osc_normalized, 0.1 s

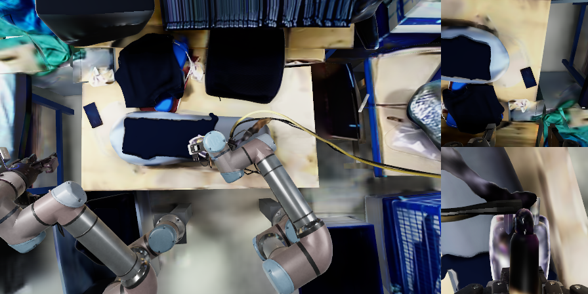R 398 59 240, 2 7 -100, -93 36 0, 31. L 374 607 577, 47 0 -88, 2 100 1, 62. Camera 297 28 1543, 7 -1 -100, -6 -100 0

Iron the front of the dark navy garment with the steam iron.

[-0.002, -0.003, -0.005, 0.000, 0.000, 0.000, 1.00, 0.000, 0.000, 0.000, 0.000, 0.000, 0.000, -0.41]
